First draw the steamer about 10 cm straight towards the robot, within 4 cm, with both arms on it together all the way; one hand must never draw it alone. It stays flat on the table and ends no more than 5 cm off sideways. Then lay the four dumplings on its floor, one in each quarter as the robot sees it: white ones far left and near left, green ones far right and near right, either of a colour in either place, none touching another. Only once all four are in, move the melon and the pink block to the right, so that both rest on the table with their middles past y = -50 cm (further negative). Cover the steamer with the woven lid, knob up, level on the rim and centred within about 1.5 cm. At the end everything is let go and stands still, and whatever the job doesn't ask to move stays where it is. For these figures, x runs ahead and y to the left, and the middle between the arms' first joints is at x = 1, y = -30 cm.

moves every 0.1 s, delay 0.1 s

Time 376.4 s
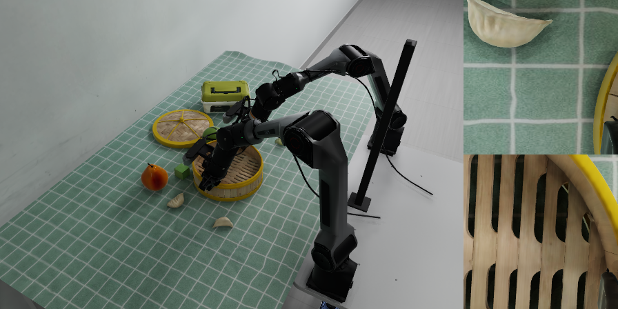C540 R508699493469594517549500587008 L486698447468593519547498588008

R504499497 L504499498
R509500494 L509500495
R519500489 L518500490
R526501484 L525501485
R533502480 L532501481
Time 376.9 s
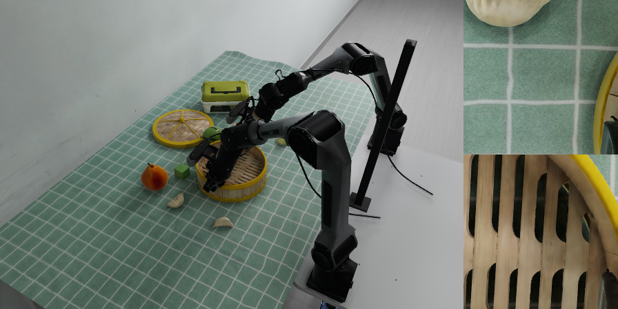C540 R512699492470594517548500588008 L490698445469593519546498589008

R536502477 L536501479
R535502478 L535501480
R533502479 L532501481
R525502484 L524500486
R519502487 L517501490
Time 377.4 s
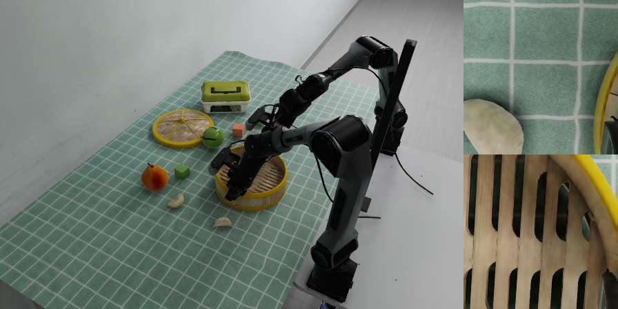C540 R527699483470594517548499588008 L505698437469593518546498589008

R510502493 L509500495
R505502496 L503500498
R502501498
R501501498
R501502498
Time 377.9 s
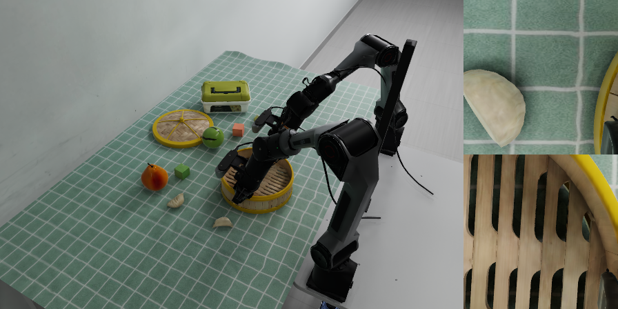C540 R530699482469594517548500588008 L508698435469593518546498589008

R501501498
R500502498
R500502498
R500502499
R500502499
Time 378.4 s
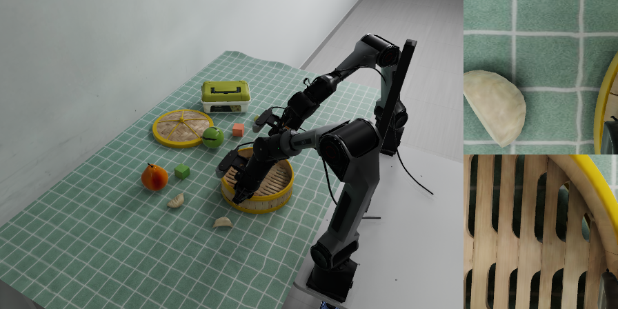C540 R530698482468593518548500588008 L508698435468593519546498589008

hold
hold
hold
R500501499499500499537 L500500500500501500537
R500501499500500499537 L500500500500501500537
R501501500500501499524 L501501499499500499524
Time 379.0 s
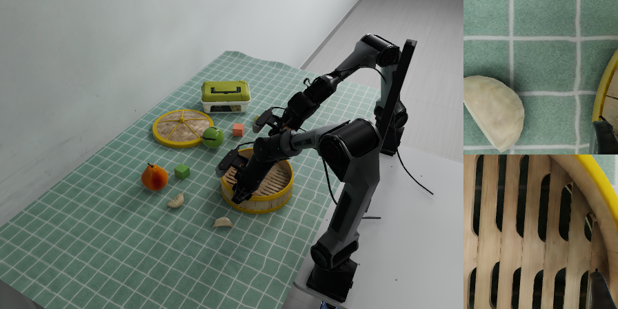C540 R530698481468593517547501588039 L507698436467592520549498587040

R501501502500502499506 L501501497
R501501503 L501501497
R501501503 L501501497
R501501502 L502501498
R501489502 L501490499
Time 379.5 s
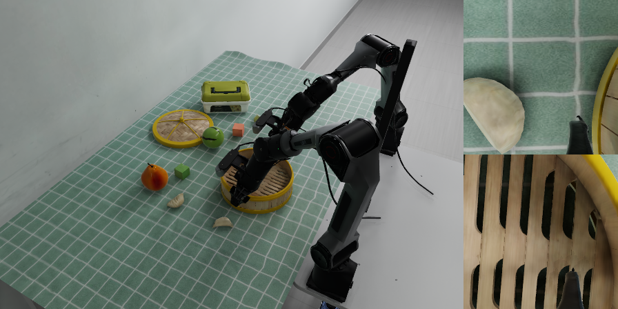C540 R530699481468593517547500588044 L507698435467593519549499587044

R501476502500500499500 L500480500500500499500
R506462511501497499500 L490468500502497499500
R511452520501494498500 L480462500503494498500
R517462530502482494505 L471469500507484494500
R520476535504471490505 L468479500510476490500
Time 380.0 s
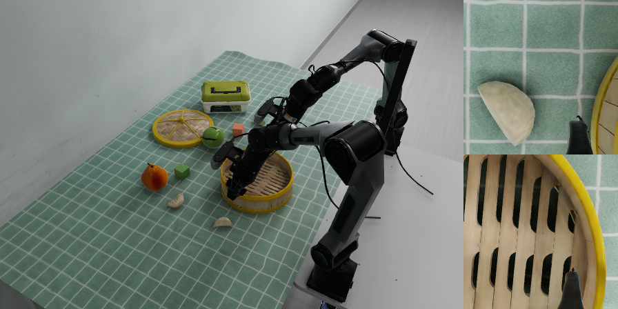C540 R532689484470594516544499590045 L504689435469593518544497590044

R523492538504462489506 L466490499512470486506
R526502538504459488500 L466497499512468485506
R527505538502458489506 L465499500512466484505
R527505538501457491500 L464500501512466484500
R525504535499459493505 L463500500512466484500
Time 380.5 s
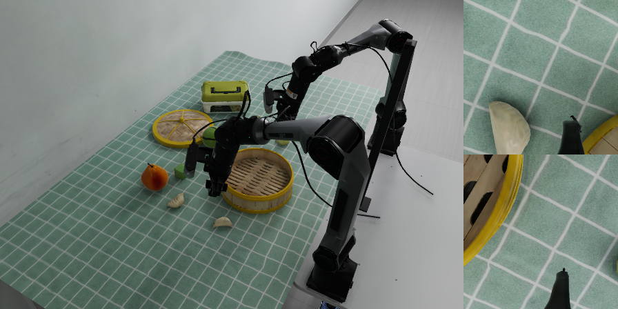C540 R540686500479598506494493600055 L489685435477595521502479598051

R524504533498462495500 L463500500512467484500
R520502525498469497500 L462500500512467483506
R517502520498475498500 L462499501512467483506
R511500511498485499500 L465499501510469483505
R507499504499492500500 L469499500509472484500
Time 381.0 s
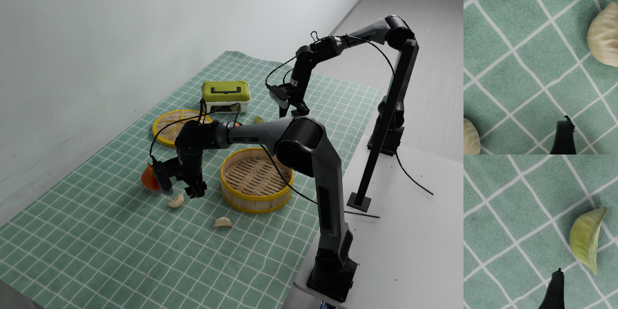C540 R547688512485599494449498586058 L470685435487595528448469580058

R505499500 L476500500507478487500
R505499499 L482500500506483490500
R504499500 L490500501503490494500
R504498500 L495499502502495497500
R503499500 L498499502501498498500
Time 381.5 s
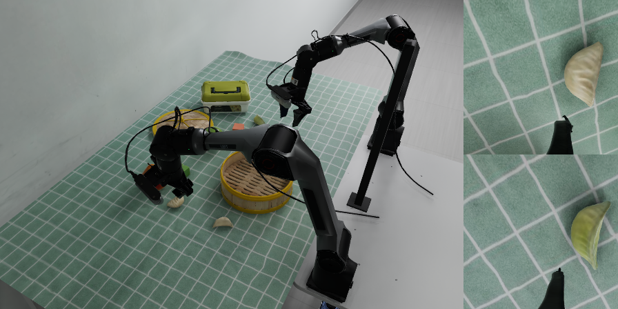C540 R548687512485599493447498585058 L462685435492595532429472565059

R502500500 L499499501
hold
hold
hold
hold
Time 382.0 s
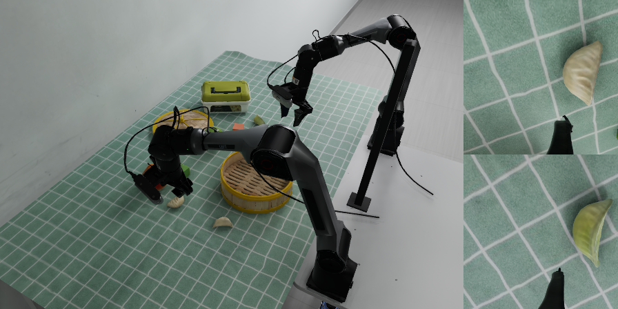C540 R548687512485599493447498585058 L462685435493594532428473564059

hold
hold
R499508500500502500500 L500508503499500499500
R497517499 L501516505498500497500
R495529498500504500500 L501527509497501495500
R491537498500506500500 L501534511496502494500
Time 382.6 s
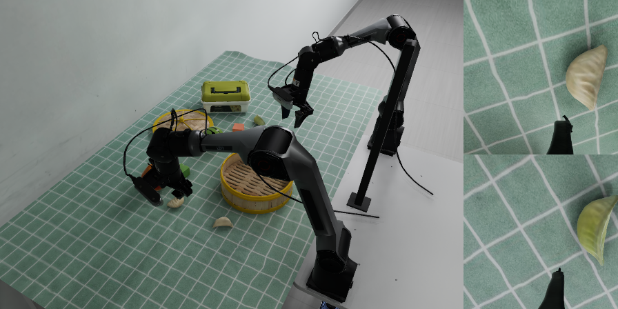C540 R549691512487599493448499585058 L462689436496595531426476563059

R490538498500507500500 L502534512496503494500
R490536497499506501500 L502532512496503495500
R491530497500505501500 L502526509496503496500
R492526497500504501500 L501521508496502497500
R493520497500503501500 L501516505496502498500
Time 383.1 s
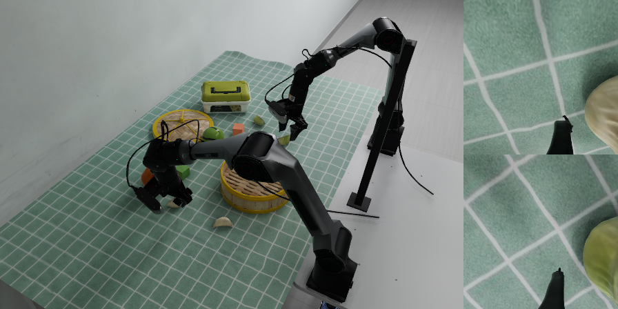C540 R547703512487599494454499589058 L462701440505596528426484565059

R494516498 L502512504497502499500
R496511498500502501495 L502507502498502500495
R497507498500501501495 L502503501498502500495
R497505497500501501490 L501501500498502501490
R497504497500501500490 L501501500498502501490
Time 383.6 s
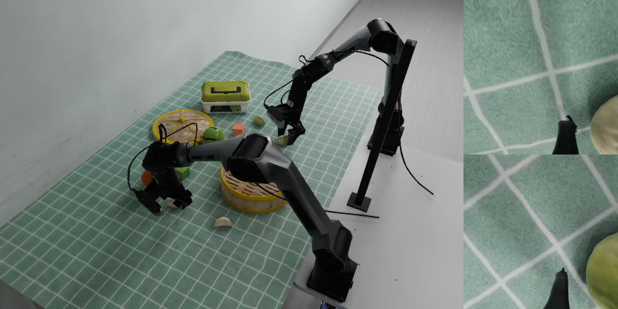C540 R546707512486599494456499590051 L462705441507596527426487566051

R497504498500501500490 L501501500498502501490
R497504498500500500490 L501501500498502501490
R497502499500500501490 L501500500499501501490
R497501499500500501490 L501500500499501500490
R498500499500500501490 L500500500500500500490
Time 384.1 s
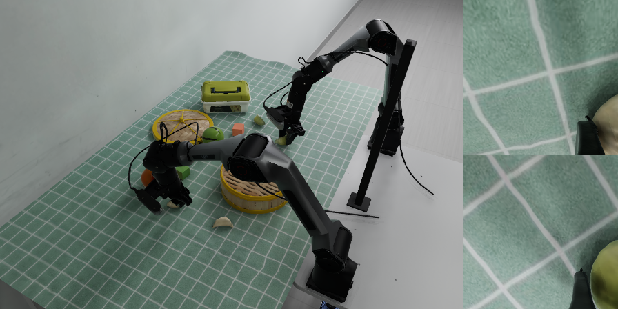C540 R546708511486599494456499590034 L463705441507597525427488567034

R499500500500500500490 L500500500500500500490
R500500500500500500490 L500500500500500500490
R500500500500500500490 L500500500500500500490
R500500500500500500495 L500500500500500500490
R500500500500500500495 L500500500500500500495
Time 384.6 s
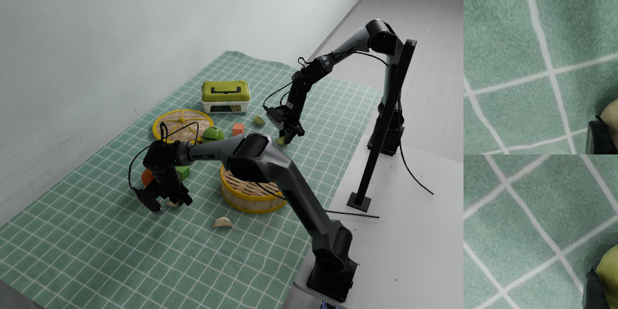C540 R546708511486599494456499590024 L463705441507597525427488567024

R500500500500500500495 L500500500500500500495
R500500500500500500505 L500500500500500500495
L500500500500500500505
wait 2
L500489500502500502500
L500478500503499505500
L500459500506499510500
L499444500508498513500
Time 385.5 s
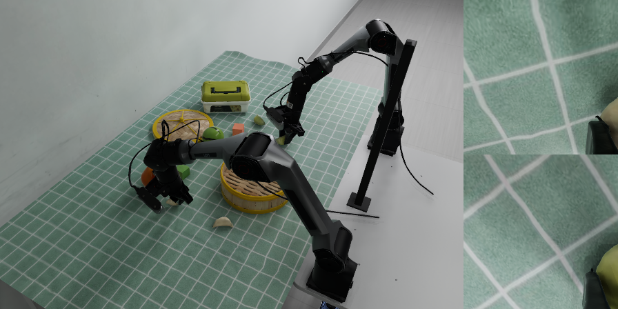C540 R546708511486599494456499590025 L463702441505596526427486567024

L507434503510500515500
L516430507512502516500
L537447514508507509500
L555464520504513503500
L569484525500517497500
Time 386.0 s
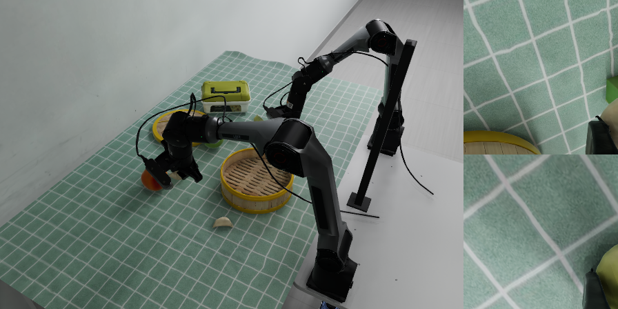C540 R546708511486599494456499590025 L470677443489593536434466567024

L575495525498520495500
L573505522497520495500
L568511520497520496500
L552525514495515495500
L538536510494510494500
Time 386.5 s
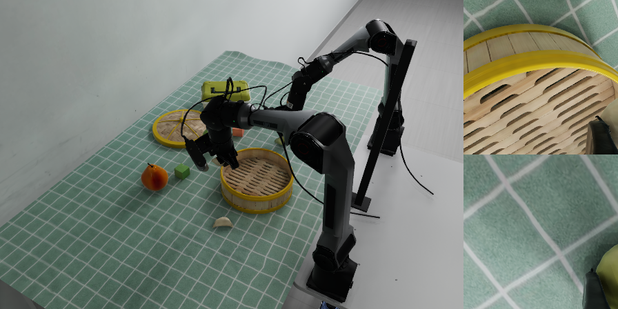C540 R546708511486599494456499590025 L502678454506594533454474585024

L520541505493505495500
L508544503493501496500
L502538501494499497500
L500533500495499497500
L499525499496499498500
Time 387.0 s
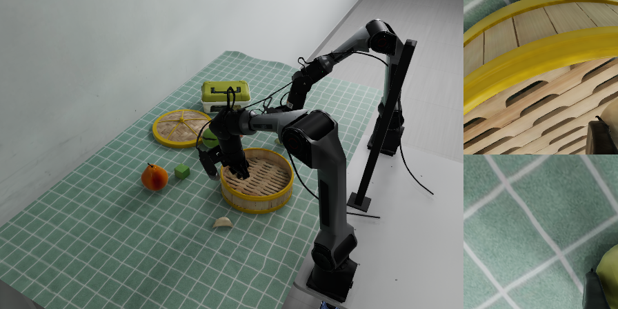C540 R546708511486599494456499590025 L507693455514596524456485588024

L499520499497499498500
L500512499
L500507500
L500504499
L500504499
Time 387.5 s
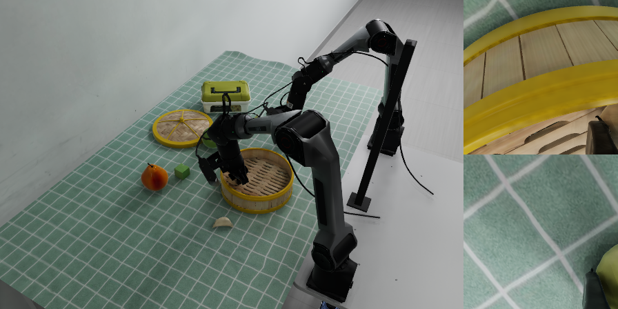C540 R546708511486599494456499590025 L507697455516596521455488588024

L500504499
L500503500
L500503499
L501502499
hold
hold
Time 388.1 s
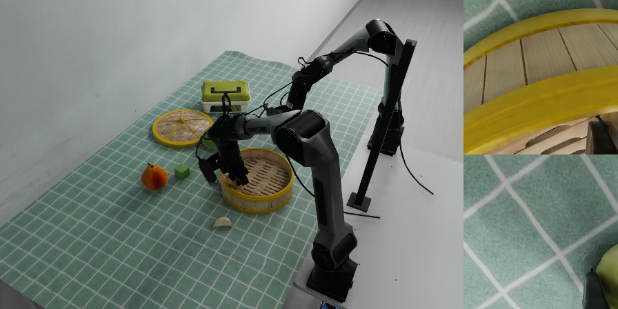C540 R546708511486599494456499590025 L507698455515596521455488588024

hold
hold
R500489500 L500500500500500500519
R500479500500501500500 L500500500500500500519
R501460499500502500500 L500500500500500500510
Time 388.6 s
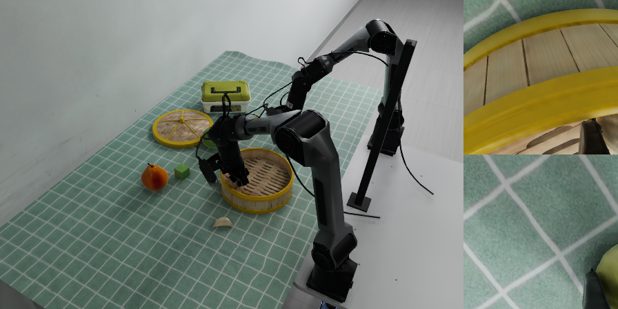C540 R545707511485599494457499590025 L507698455515597521455488588042

R502445499
R499437485 L500488500501501501500
R497437472500497500500 L500477500
R492454453500496500500 L493464486502504504500
R489471441500496500500 L487455472503506506500
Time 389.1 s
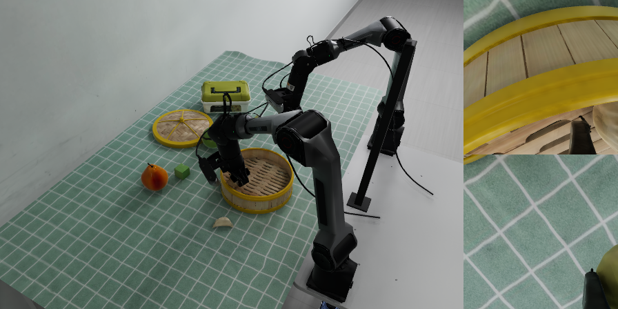C540 R543687504484598493457500590025 L507695455515597522455487588042

R486486433500498501500 L478466450502515510510
R483495432500499501500 L471480435499522513510
R484500436499501501500 L471493431497525513510
R484501440 L474499434495525511506
R487511450 L480499447496520508506
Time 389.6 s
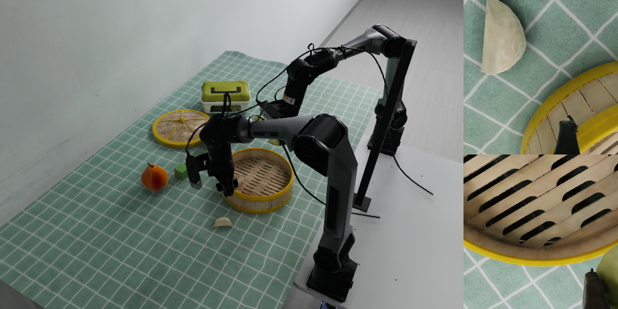C540 R536683476482598490454500589024 L497686434505598520478481596055

R489520459 L485499458496516506500
R492529475502501498500 L492498475498510503500
R492532486 L497497487499505502500
R493528495502501499500 L500496494
R495524499 L501496496
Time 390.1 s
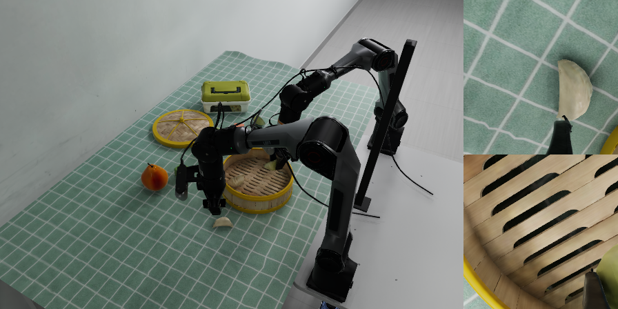C540 R532695461485599492456501590024 L492686421502599516496484599059

R498519501 L500496497
R499515501502500500500 L500497497
R499508502 L501497498
R500504502 L501498498
R500501503
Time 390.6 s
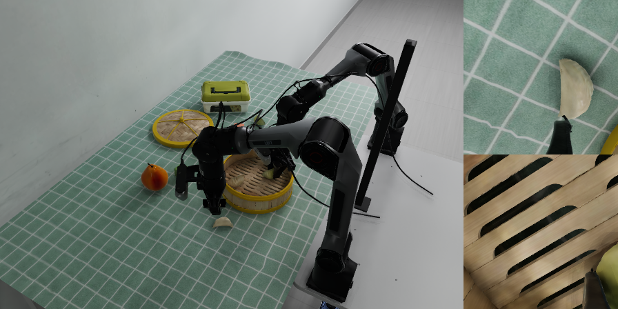C540 R532701461486599493457501590024 L492685421501599516497484599059

R500500502
R500500502
R500500503
R501500502
hold
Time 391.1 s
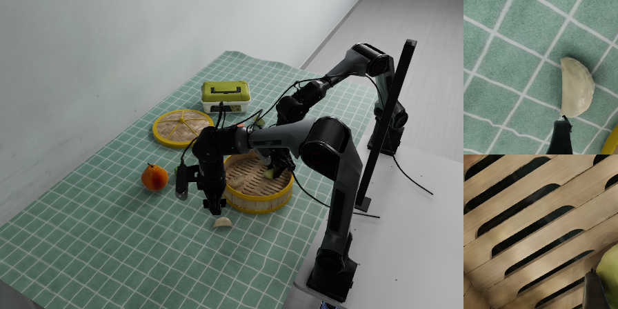C540 R532701461486599494456500590024 L493685421502599516497484599059

hold
hold
hold
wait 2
R499499500499500500519 L501509501499500497500
R499499500499500500519 L501518502497500494500
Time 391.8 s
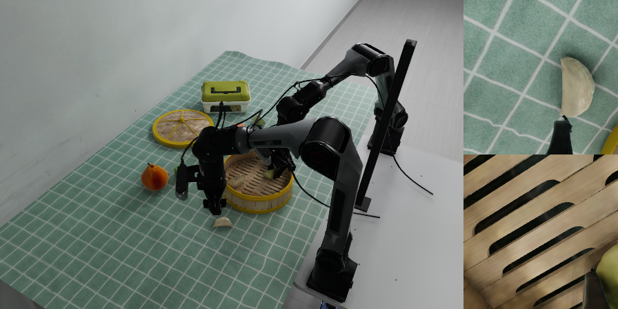C540 R532701462486599494456499590031 L493685421502599516497484599059

R500499500499500500511 L503530503495501491500
L504538503493501489500
R500488501 L505537504493501489500
R500478501500499501500 L505534504494500490500
R500465511500502501500 L504527505495500492500
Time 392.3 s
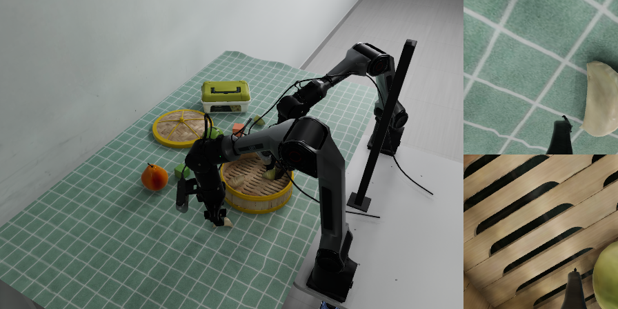C540 R532699461484599493456499590042 L495699420517598508496493600059

R500456522500505501500 L503523504495500493500
R499465539501518501500 L502517504496500495500
R498477551502529502500 L502513504497500496500
R497491558502537502506 L501508504498500498495
R498500560503539502506 L500504504499500499495
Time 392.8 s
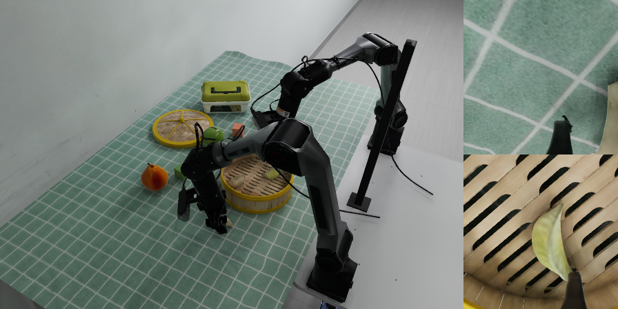C540 R531686476480598498481498598044 L497705421524597503495498600058

R497504560503540503506 L499502503500500500490
R496503559503540505500 L499502503500500500490
R495502558503540506500 L499502503500500500490
R495502558503539506500 L499502503500500500490
R495502558503539506505 L499502503500500500490
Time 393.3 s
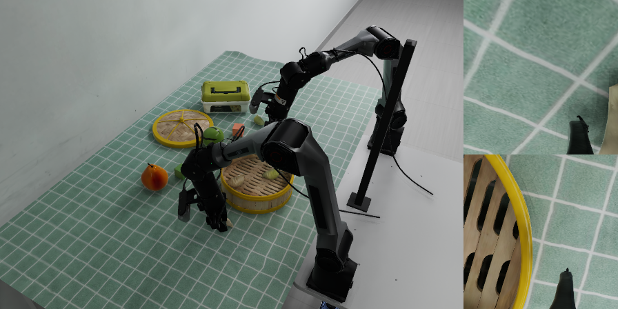C540 R529687499478596515536494593050 L497706421524597503496498600040

R496502559503539507505 L499501502500500500490
R497503559503539507505 L499501501500499500490
R497504559503539507500 L499500501500499500490
R497504555503536507500 L500500501500500500490
R497505551504533506500 L500500500500500500490
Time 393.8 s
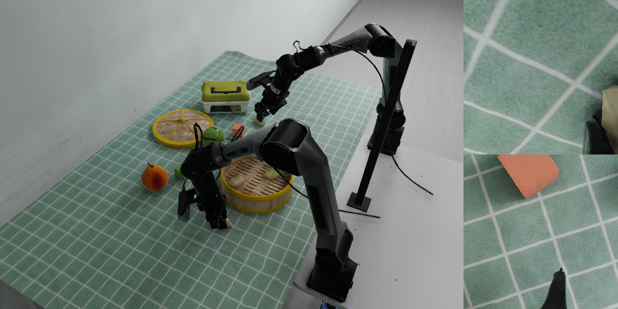C540 R528687521480594529576497564057 L496706421524597503495498600026

R496504541503527505500 L500500500500500500490
R496502533503521504500 L500500500500500500495
R498502520502513502500 L500500500500500500495
R500502511502506500500 L500500500500500500495
R500502506502503499500 L500500500500500500505
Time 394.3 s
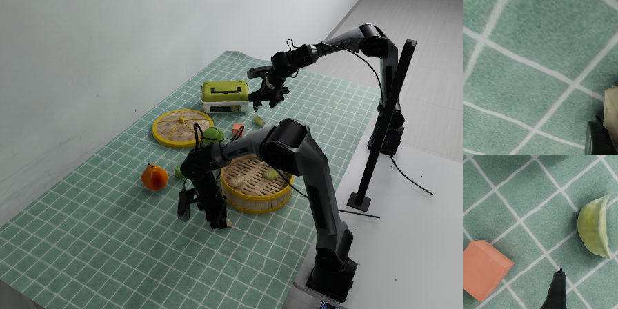C540 R527688534483591537592502538057 L496706421524597503495498600025

R500502504
R500502504
R500502503
R500501503
R501501502
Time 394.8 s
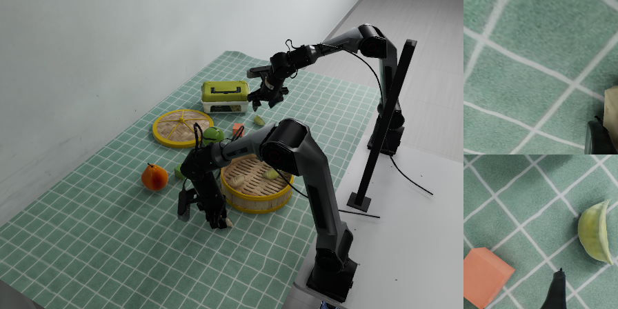C540 R527688535483591538593502537057 L496706421524597503495498600025

hold
hold
hold
hold
hold
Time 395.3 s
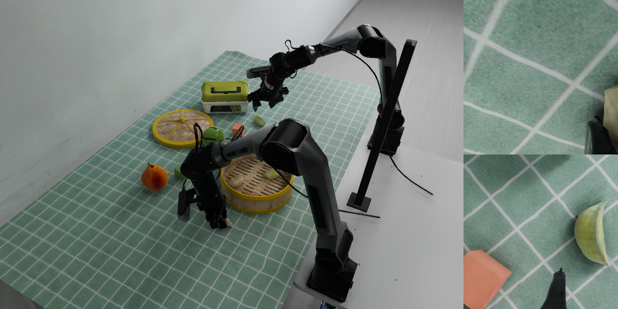C540 R527688535484591539593501536057 L496706421524597503495498600025

R499508503500499500500 L500488500502499504500
R498516507500498500500 L500477500505498508500
R496526511500496500500 L503457503509499514500
R495535513499495500500 L507443506512499519500
R495536512499494500500 L519448515511511516500
R495534512500494500500 L530458525507524512500
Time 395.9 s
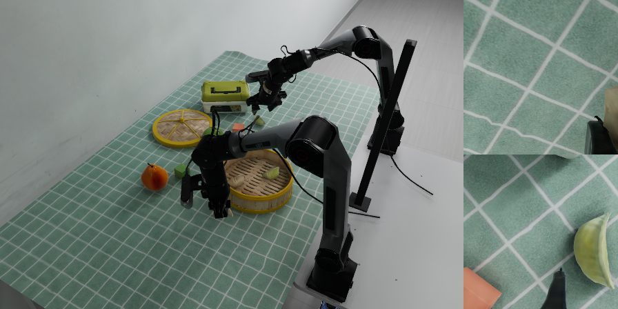C540 R526697539485591538593500538057 L498690423506599512498488599025

R495528509500494500500 L539477530502534507500
R496524507500494500500 L542489529499539505500
R497518505500495500500 L541497526498540505500
R498514503500496500500 L539500524497540505500
R499509501500497500495 L535504522497537505500
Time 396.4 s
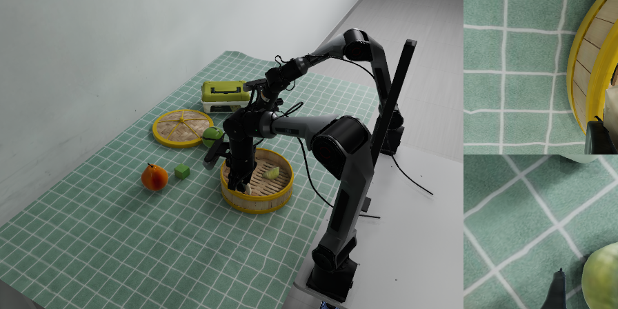C540 R525706543483591538591499542057 L512684435504599513544487589025

R500506499499497500495 L531508520498534504500
R501505499499498500490 L526518516494524500500
R501504499499498500490 L522528513490516496500
R501504498499498500490 L513532508488507495500
R501504497499498500490 L506530504489502495500
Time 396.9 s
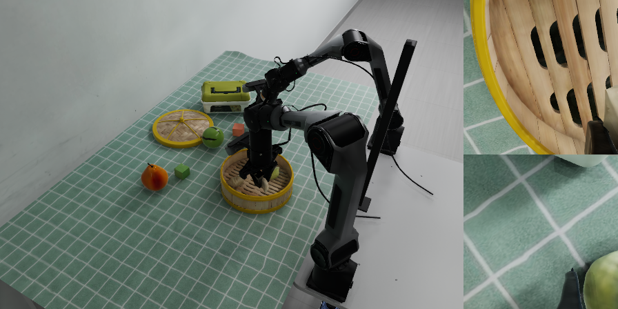C540 R524707544483591538590499543043 L524690443508600503574492567025

R501503498499499500490 L501522502492499496500
R500502498500499501490 L500517500494498497500
R500501499500500501490 L500509499496499499500
R501501500500500500490 L500503499
R501499500500500500490
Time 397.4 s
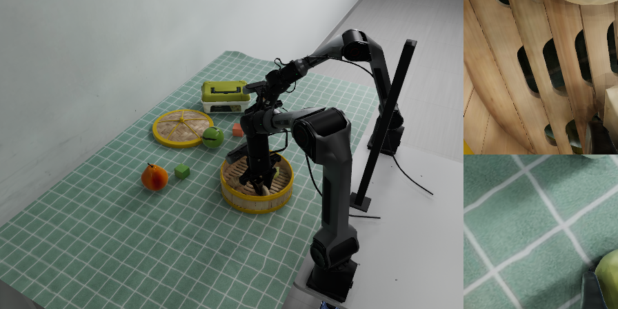C540 R524708543482591537589500545026 L525698444512599493574495568025

R501499500500500500490
R501499500500501500495
R501499500500501500495
R501487500500501500495 L501500499499500499518
R501476500500501500505 L500500499500500499518
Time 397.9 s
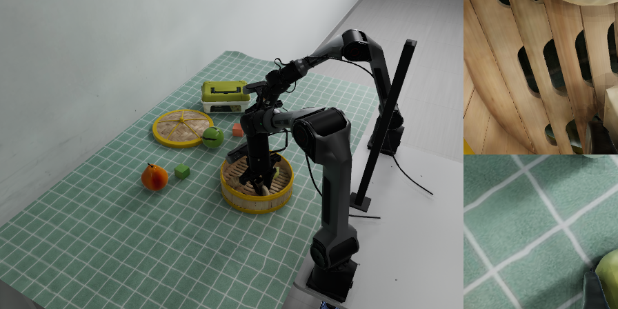C540 R524708543482591537590500545025 L525698444512599492574496568032

R500454500 L500500500500500500510
R499437499500502501500
R496429483500498501500 L500489500504501502500
R495430467500494501500 L500478500509501504500
R492452443500487501500 L496462491516500508500
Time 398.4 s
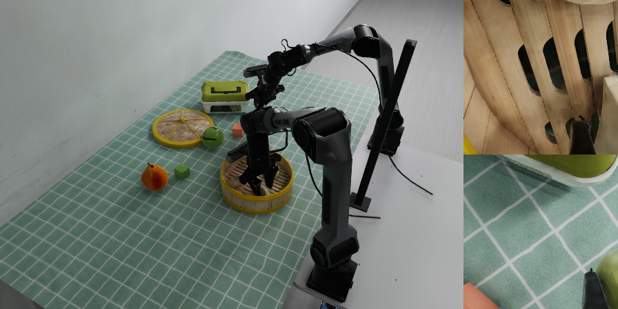C540 R524686540481591538590500544025 L525696444511599495574495567042

R489471427500482502500 L493453482521498511500
R487487418499480502500 L484463461522491515513
R486492416499480503500 L478477446522485517513
R485492417499480504500 L474492435520478519518
R485494417499481504500 L472499433518475521512
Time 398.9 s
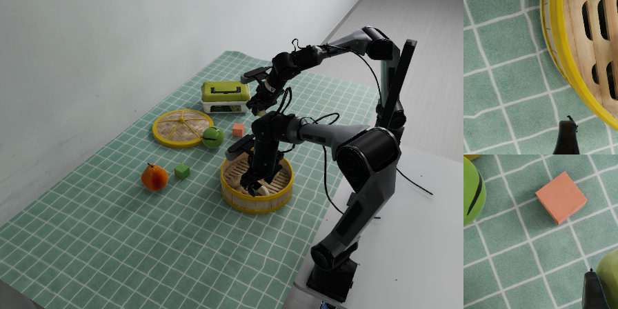C540 R520680512471590532576501565025 L520683428492598519568491573057

R485498420499482503500 L472501435515472523517
R486500422499483503500 L471501436513471525512
R488513434499487502500 L471501437509470525516
R490524445500489500500 L472500438507469526511
R492534464500494498500 L474499443504471524513
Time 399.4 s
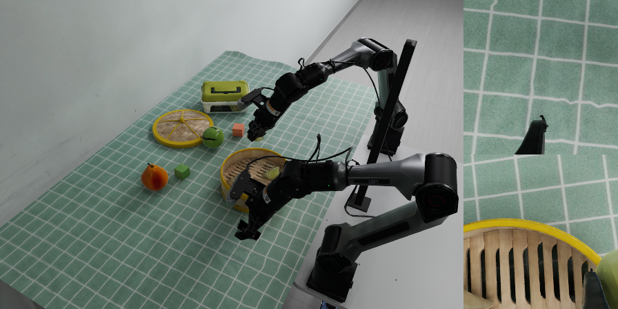C540 R516684479463590523557503582025 L509685397450584521531495595087

R492537477500497498500 L476498446501473523508
R492533487500500499500 L480497456500479519508
R493528492 L483496464499484516505
R494521494500500500500 L489496479499491511500
R496516495 L493496490500495507500
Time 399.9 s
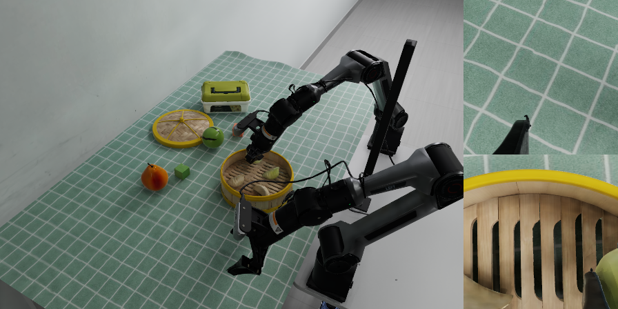C540 R515697474466591523556500583025 L503686382430571504505499600099

R497509496 L496497496500497505500
R497504496 L498498498500498503500
R497501497 L499498498500498503500
R497501497 L499498499
R498501497 L499498499
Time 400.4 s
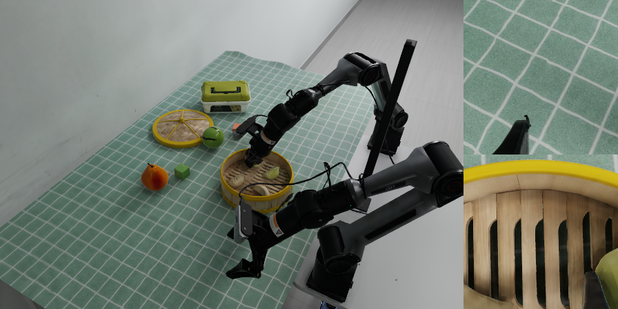C540 R515700474467591523556499583025 L502686380427569502501499600099

R498501497 L499498500
R498500497
R499500498
R499500498
hold
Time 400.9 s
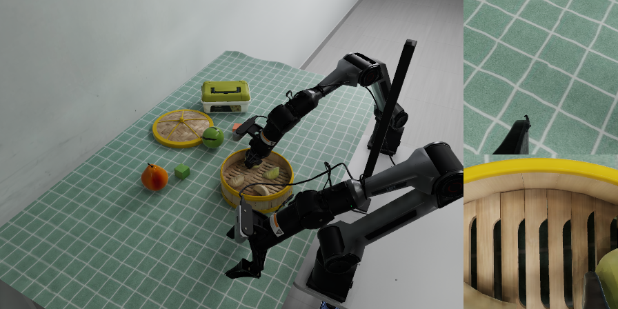C540 R514700474466591523556499583025 L502685380426568501501499600099

hold
hold
R499498500
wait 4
R499499500500500500518
R499499500500500500518
R500500500500500500511
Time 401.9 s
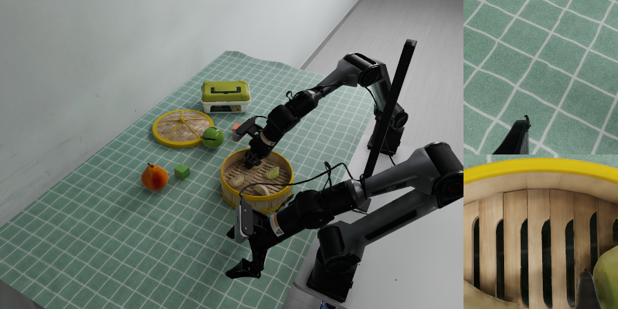C540 R514700473466591523556500583041 L502685380426567501501499600099

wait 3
R501491501
R501482501500499501500
R499466505
R497453508499500503500
R486454525499500502517
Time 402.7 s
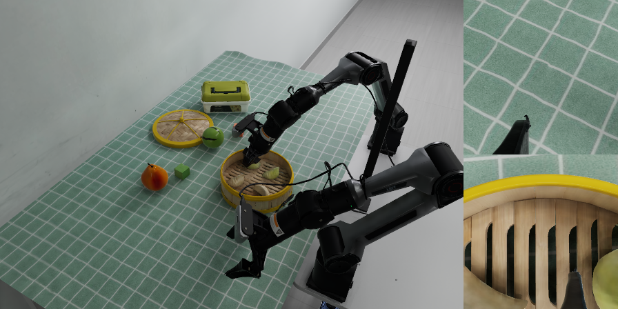C540 R513695473463590522554501584042 L502685380426567501501499600099

R477461540500499501517
R469476554501498499528
R467488558501497499521
R469498552501496498525
R472503546501495498515
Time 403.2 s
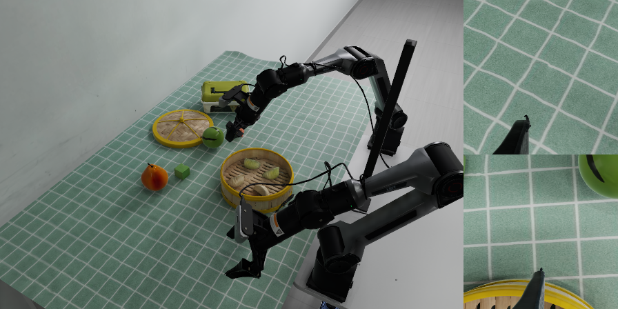C540 R501681490460589522553503585081 L502685380426567501501499600099

R478503535501496498515
R484502527501496498509
R492501514500498498505
R498501506
R501501501
